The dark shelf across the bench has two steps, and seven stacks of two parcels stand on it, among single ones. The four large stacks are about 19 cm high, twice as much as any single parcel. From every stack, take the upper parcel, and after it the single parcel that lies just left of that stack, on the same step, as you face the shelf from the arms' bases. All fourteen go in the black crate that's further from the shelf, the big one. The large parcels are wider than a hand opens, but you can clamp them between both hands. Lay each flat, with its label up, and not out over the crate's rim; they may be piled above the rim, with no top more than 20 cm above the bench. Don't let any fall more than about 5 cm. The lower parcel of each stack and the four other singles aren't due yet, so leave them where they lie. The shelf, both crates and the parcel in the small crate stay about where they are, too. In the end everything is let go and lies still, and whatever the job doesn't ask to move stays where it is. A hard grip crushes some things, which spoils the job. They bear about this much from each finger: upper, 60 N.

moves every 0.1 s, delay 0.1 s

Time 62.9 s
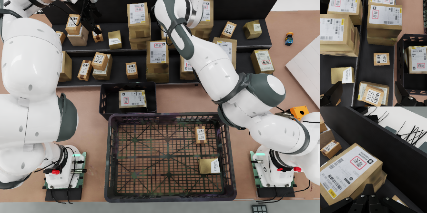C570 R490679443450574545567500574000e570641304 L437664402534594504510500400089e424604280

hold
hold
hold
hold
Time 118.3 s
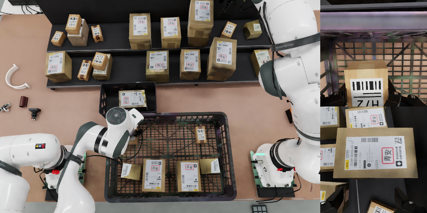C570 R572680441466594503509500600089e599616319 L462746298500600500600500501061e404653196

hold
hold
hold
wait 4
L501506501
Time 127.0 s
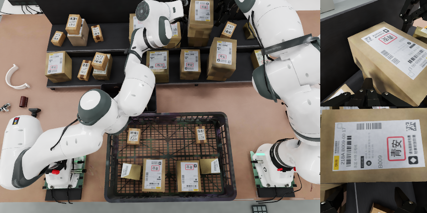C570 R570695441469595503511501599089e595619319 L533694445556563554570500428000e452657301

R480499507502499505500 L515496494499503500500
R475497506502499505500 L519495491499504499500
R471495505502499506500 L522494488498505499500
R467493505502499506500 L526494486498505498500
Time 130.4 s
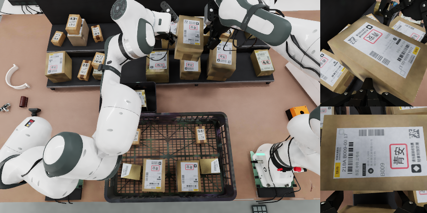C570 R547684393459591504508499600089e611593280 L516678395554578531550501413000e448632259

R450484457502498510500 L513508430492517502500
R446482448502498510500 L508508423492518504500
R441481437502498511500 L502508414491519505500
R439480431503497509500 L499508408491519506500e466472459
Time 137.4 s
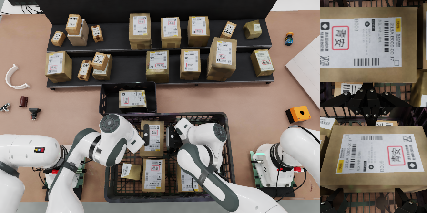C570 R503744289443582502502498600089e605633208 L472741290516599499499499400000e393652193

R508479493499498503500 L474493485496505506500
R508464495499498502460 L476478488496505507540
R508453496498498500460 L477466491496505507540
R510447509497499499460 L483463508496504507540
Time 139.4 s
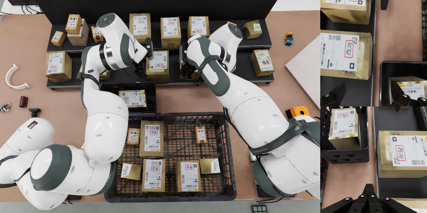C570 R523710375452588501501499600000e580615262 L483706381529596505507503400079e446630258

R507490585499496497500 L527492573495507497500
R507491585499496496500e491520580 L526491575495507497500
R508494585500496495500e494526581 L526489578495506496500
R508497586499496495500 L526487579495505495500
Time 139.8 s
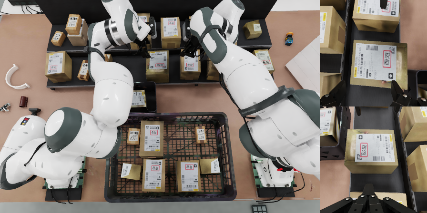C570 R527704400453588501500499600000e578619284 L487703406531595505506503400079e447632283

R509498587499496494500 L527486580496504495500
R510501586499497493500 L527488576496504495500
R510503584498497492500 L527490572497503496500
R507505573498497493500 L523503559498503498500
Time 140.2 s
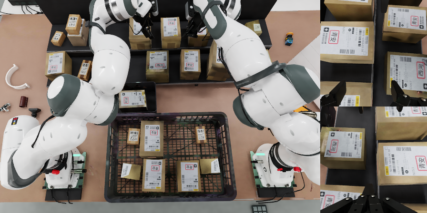C570 R532700425455589501498498600000e580626305 L491698430538592504508501400079e441637308

R504507563498497493500 L520513547498504499500
R502508548498498494500 L516520527498504500500
R499507535498498495500 L513520513499505500500
R497506521498498497500 L511510503499504500500
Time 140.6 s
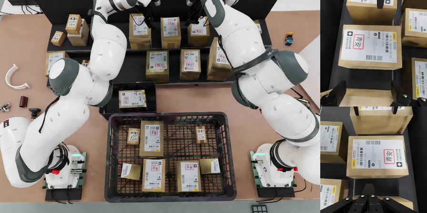C570 R534700441459591500497499600000e584635321 L494705442538592503508500400079e435645323

R496504511498498498500 L510498499500504499500
R496503505 L509489498500503498500
R497502502 L508485499500503497500
R498502502 L507486500500503497500
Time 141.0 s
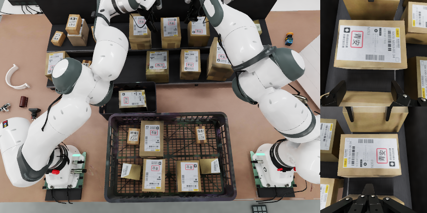C570 R533701443461592500497499600000e586639326 L494708442537593502507500400079e434648325

R500503502 L506486500500503497500
R500503503 L505487500500502497500
R500503503 L504489499499502498500
R499501502 L502493498
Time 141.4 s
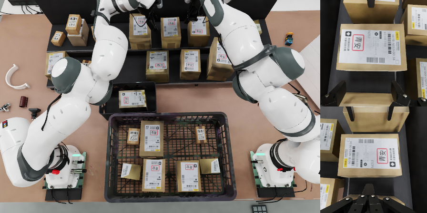C570 R534702444461592498496500600000e587640327 L496705443538592503505501400079e433648326

R498500500 L501497497
R497499499 L500500498
R498498498 L499502498
R499499499 L499502498
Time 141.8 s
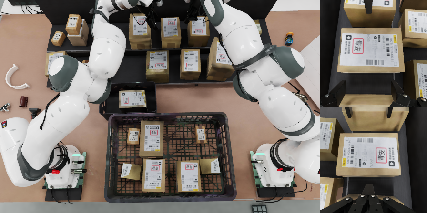C570 R533702444462592498495501600000e588641329 L496704442540592501504499400079e432647327

L499501499
hold
hold
hold
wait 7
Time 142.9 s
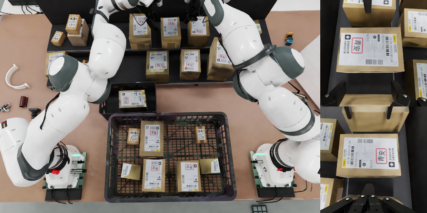C570 R533702444461592498496501600000e588641329 L496704442539592501504499400079e432647327

hold
hold
hold
R500498500
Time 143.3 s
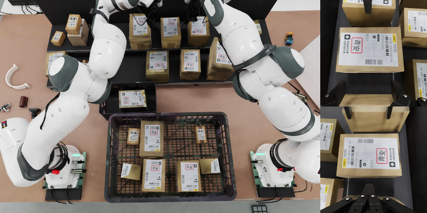C570 R533702444461592497496501600000e588641328 L496704442539592501504499400079e432647327

R500498500
hold
hold
hold
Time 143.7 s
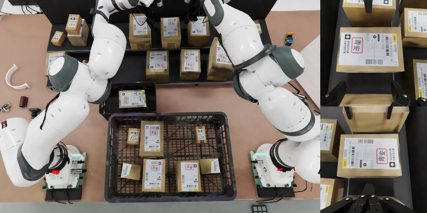C570 R533702443461592498496501600000e587640328 L496704442539592501504499400079e432647327

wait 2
R496511501501499500500 L502511500501500499500
R493521502502499501500 L503522501
R492534502 L505535501
R493546503 L506546502
R496545503 L505545503502500498500
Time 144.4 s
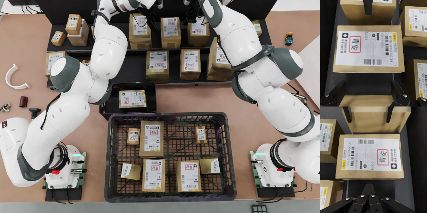C570 R531707443460591498496500600000e586642327 L497710441538593501505499400079e433649326

R498539503 L504539504503501498500
R495524505 L507524505502501497500
R491511505501500500500 L511511506502501496500
R486503505 L515503505502501495500
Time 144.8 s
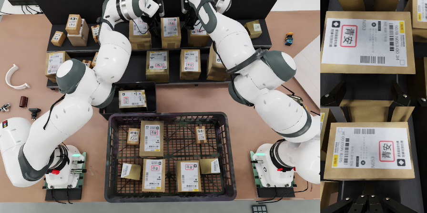C570 R531716443460592498496500600000e584645327 L497719441536593501506499400079e435652326

R483500504 L519501505502501494500
R478499502501500502500 L524499502501501494500
R474498501 L527499501501501493500
R470498499500500503500 L530498499501500492500
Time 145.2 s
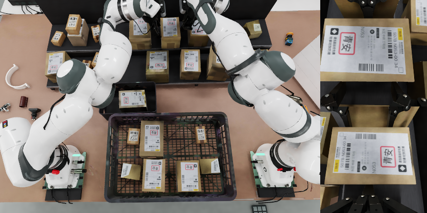C570 R528715442459591498495500600000e584645326 L500718441537593501505500400080e435653326

R462496496500500505500 L538495497501501491500
R463486494499500505500 L537486496500501491500
R464477492498500505500 L536477494500501491500
R466467491498499504500 L534467493500501491500
R467458489498499504500 L532458492499501492500
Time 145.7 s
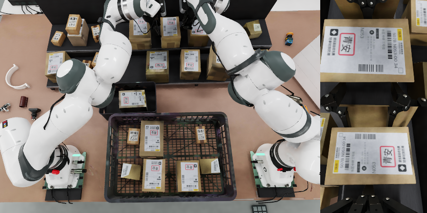C570 R528713443459591499496499600000e584644326 L500716441537593502505500400080e434652326

R468459488497498503500 L532460490499502492500
R470464488497498503500 L532465491499502493500
R470475489497498503500 L532476491499502493500
R470484490498498502500 L532485492499502493500
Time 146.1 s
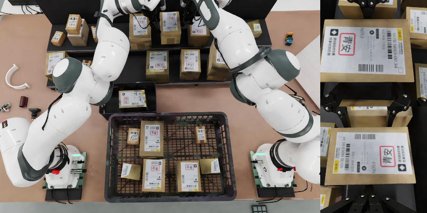C570 R528704442458591499496500600000e585642326 L499707441537593502505500400080e433649326

R470490490498498502500 L532491492499502493500
R470492490498498502500 L532493492499502493500
R470492490498498502500 L532493492500502493500
R470492490498498502500 L532493492500502493500
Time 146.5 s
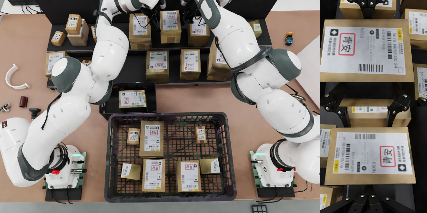C570 R528704442459591499496499600000e586641326 L499706441537593502505500400080e433648326

R471492490498498502500 L532493492500502493500
R470492490498498502500 L532493492500502493500
R467483487498497501500 L534488488500502492500
R463475483498497501500 L535482484500502491500
R462469473499496502500 L534475475500503492500
R461465463499496504500 L532470466500504492500
R458469447499497505500 L529474450501504493500
R456476433499497507500 L528480437501504493500
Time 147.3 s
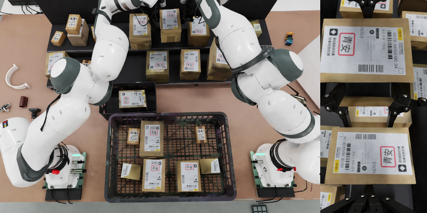C570 R527697439461592500495498600000e584637321 L499701438536593502505500400080e436644321

R454484418499497508500 L526487422501504493500
R452490407499497509500 L524493412501504493500
R451492401499498510500 L523496406501504492500
R451492399498498510500 L523498404501504492500
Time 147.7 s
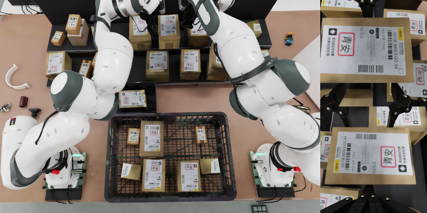C570 R524695420460591500495498600000e578627303 L495698419532595501504500400080e444636301

R451491399498498511500 L523498404501504491500
R451488400498497512500e520454425 L524497406501504491500
R450486402499498512500e528456431 L523496408501504492500
R449483404498498513500 L523495409501505492500
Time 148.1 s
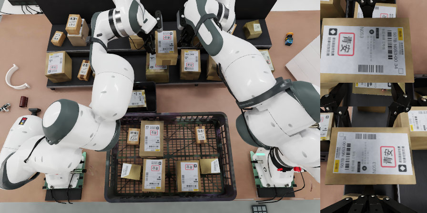C570 R521697395456590500497499600000e579616280 L492698394530595501504500400080e446628276

R448480404498499513500 L522495411501504493500
R447478406497499513500 L522495413502503494500
R448477408498500512500 L520495416503503496500
R448476410499500512500 L517496418504502497500e468494422
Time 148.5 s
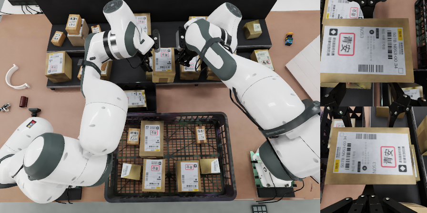C570 R517698371452588499497499600000e588608262 L488698370528596500502500400080e442625253

R449476412500500511500 L516495418503501497500e464499424
R451475413501500510500 L516494418503501497500
R451474414501500510500 L515494418503501496500
R451472415502501510500 L514493419504501497500
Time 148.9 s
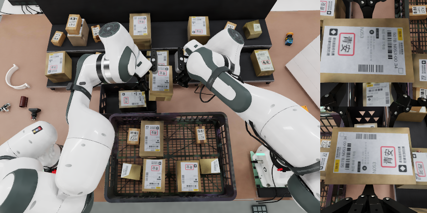C570 R514700346449586498498501600000e598605245 L485699346526597499501498400080e431623232

R452470416503501510500 L513492420505501497500
R452468416504501510500e535518438 L513492421506501497500
R454467416504500510500e536523438 L513491421506501497500
R455466416504501510500 L512491421506501496500
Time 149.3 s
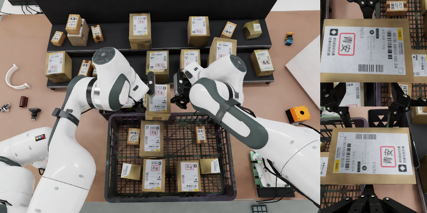C570 R511701322446584498499502600000e610606230 L482699322524597498501498400080e415627214

R456465416504501510500 L512490421506501496500
R457465416504501510500 L512490422506501496500
R459465416505501510500 L513490422506501495500
R460466416505501510500 L513490423506501494500
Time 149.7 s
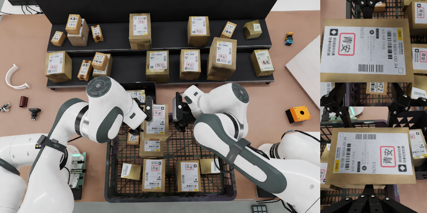C570 R509701298445583498499502600000e623612217 L479699298522598499500499400080e396636200

R461467417505501510500 L514490425506501493500
R462468417505501509500 L515490426506500492500
R464469420505502509500 L516492428506500492500e435537488
R465471422505502508500 L518493430505500491500e439531494
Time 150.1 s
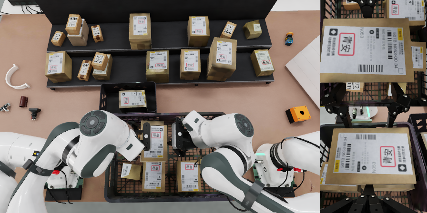C570 R507701275444583498500502600000e637618209 L478699275521598500500500400080e376644194

R465476428505502509500 L521500437504500490500
R464481435505501509500 L523506443503500490500
R465494448505501509500 L523518454501500490500e467514503
R466504458505501508500 L522528462500500491500e476510503
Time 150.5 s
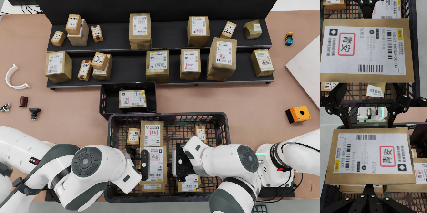C570 R507703255443582499500502600000e646624205 L477701255522598501500501400080e360649194

R465510473505501508500 L521532475500500492500
R464511482505500507500 L519532483499500493500
R464507491504500507500 L519525491499501493500
R464504497504500506500 L519520496498501493500e503494501
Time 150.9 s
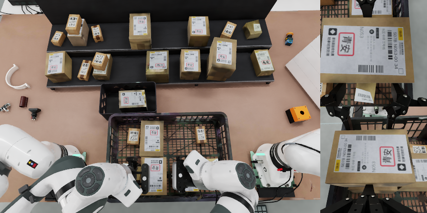C570 R507713248443582499500501600000e647628202 L477712248523597501500501400080e354651195

R464500499505499507500 L519515498498501493500e504491501
R463498498505499507500 L519513497498501493500
R464498496505499507500 L519512496498502493500
R465498495505499506500 L520512496498502493500
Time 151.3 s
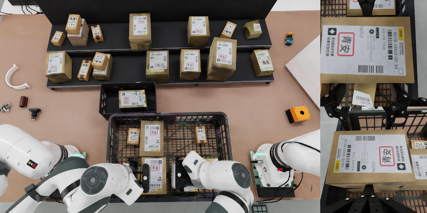C570 R507719249443582499501501600000e644629201 L477718249522598501501501400080e354650195

R465493496505499506500 L520507496498503493500
R465489496505499506500 L520502497499503493500
R466488496504498506500 L522497497499503492500
R467488496504498506500 L523495497499503492500
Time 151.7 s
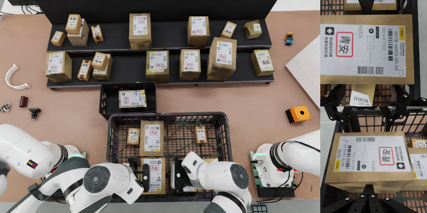C570 R506720249443582500501501600000e643630201 L476721249521598500501500400080e354649195

R467488496504498506500 L523495497499503492500
R468488496504499506500 L523495497499503491500
R468488496504499506500 L523495497499503491500
R468488496504499506500 L523494497500503491500
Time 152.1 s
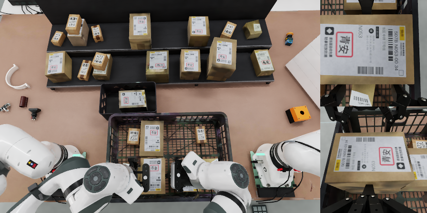C570 R506720249442582499501501600000e643630201 L476721248521598500501500400080e354649196

R473491497505499504500 L518497498500504493500
R478493498505499502500 L513499499499504494500
R486494498505499501500 L506499500500504496500
R494495498505499500500 L499500501500504497500
R498492497504500500500 L495497502500503498500
R503489497504500500500 L490494503501503498500
R505480496504500500500 L490485503501503498500
R505473494503499500500 L491478503
R503464496503499500500 L494469505
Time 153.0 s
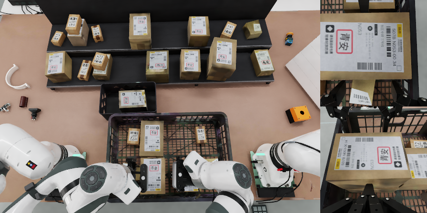C570 R508716250442581501501500600000e646629201 L474718248522598500500500400080e351648197

R501459498 L497463508e497491504
R502465514502499498540 L503468522501500499460e511489500
R503474528501499497540 L508475534501500499460
R507483551501500497540 L514485554500500499460
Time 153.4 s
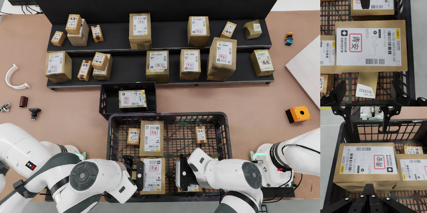C570 R509706254441581502502499600015e650627203 L473708252523597500501500400063e353645197

R510488567502499496540 L518491571500501499460
R512490577502498496540 L522493584500501498460
R513490580501498495540 L525493589500501497461
R516489579500498495535 L530492587500502497473
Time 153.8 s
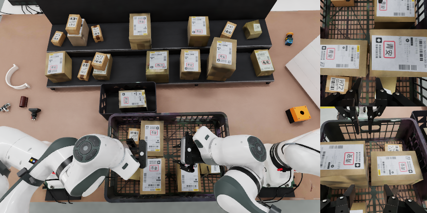C570 R516703277442582504505498600066e645623206 L477706275525597502503501400011e368639197

R518488577500498495522 L536490582499502496489
R522487575500498496510 L543489579499502495500
R525486573500498496500 L548490577499502494500e588462541
R530485572500498495500 L552492576499501493500e584466548
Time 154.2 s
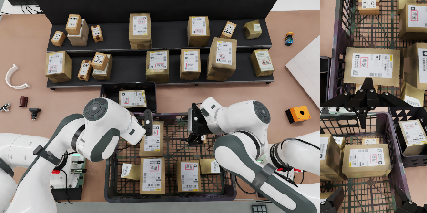C570 R525701301445584504506499600089e635616211 L484703300528596502505501400000e392629203

R534484571500498495500 L556492575500501492500
R538483570501499495500 L560492574500501491500
R541483570501499495500e464485525 L563492572500501490500
R544483568501500494500e464486527 L566491570500501489500
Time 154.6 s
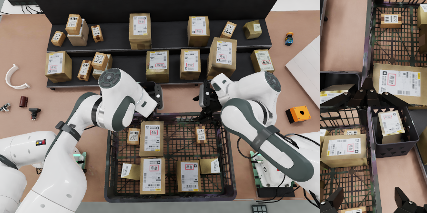C570 R539699323449586504509500600089e627610218 L496702322532595503508501400000e413622217

R546482568501500494500 L569490569500500489500
R547480568501500494500 L570490568501500488500
R546478569501499494500 L571489568501500488500
R547476571500499494500 L569490570502500488500
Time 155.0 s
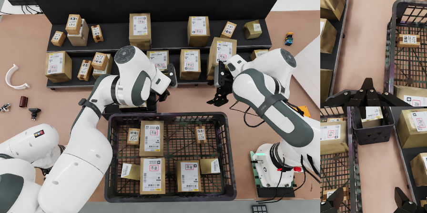C570 R557698341454588506512500599089e619605227 L512700342540592504511500401000e429619235

R547475573500499494500 L568490572502500488500
R549475575500500494500e477476562 L569490572502500488500
R550475576500500495500e483477566 L569491572502500488500
R551475577500500495500 L569492572503500489500
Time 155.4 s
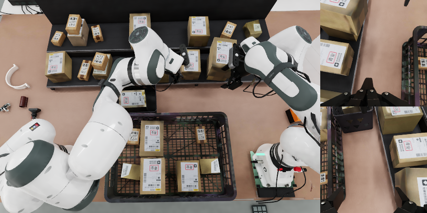C570 R574696359459591506515500599089e614599241 L529696362549587505514498401000e440622254

R553474577499500494500 L568494572504499490500
R550474575499499495500 L567498571504498491500
R548474573499499495500 L566502570504497492500
R538483564500498496500 L559507562503497494500
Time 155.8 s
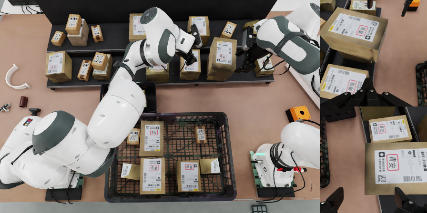C570 R591694377464593506518501598089e614593258 L545691381557582507515498401000e446628272

R530492556501498497500 L552509554503497495500
R516500541502498497500 L542509541502498496500
R508504530503498497500 L533508530502499496500
R502498522504498496500 L524506518501499496500
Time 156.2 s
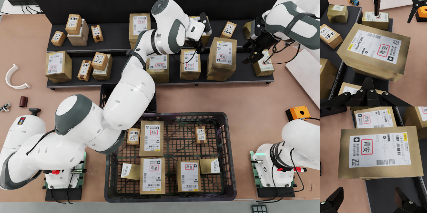C570 R598698386463593503519505598089e619590271 L555692394559580510517500402000e450637285

R502490520505498496500 L518505510501500497500
R504485519505498495500 L514504506500500497500
R505483518505498495500 L512503505500500497500
R506483518505498495500 L510503506500499497500
